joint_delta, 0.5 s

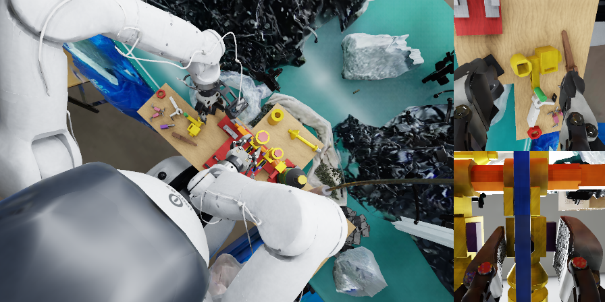R joints -149 102 128 -123 -55 -23 78, 368 -34 188, 81 -1 -59, 2 100 1, 43. L joints 142 68 -117 -96 -6 -44 -18, 345 139 189, -28 -32 -91, -95 -2 30, 61. Camera 241 -31 985, 6 6 -100, 69 -73 0

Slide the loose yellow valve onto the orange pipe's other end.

R500500500500500500500457 L489460466410749538550499
